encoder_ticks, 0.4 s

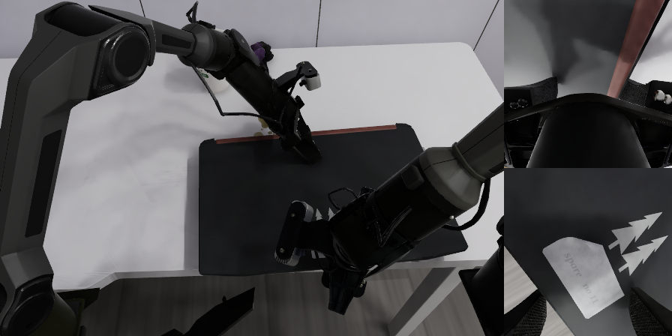R joints 93 95 -35 -32 51 52, 71 -110 52, 37 -15 -92, 83 -40 39, 62. L joints -38 131 -89 -52 54 79, 283 -90 51, -28 -60 -75, 94 1 -35, 73. Camera -184 36 593, 62 -3 -79, -8 -100 -2
3108,3125,1650,1681,2628,2636,62,1615,3540,1034,1455,2661,2943,73

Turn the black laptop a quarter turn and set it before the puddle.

3088,3147,1624,1633,2695,2704,59,1592,3547,1036,1440,2721,2975,70
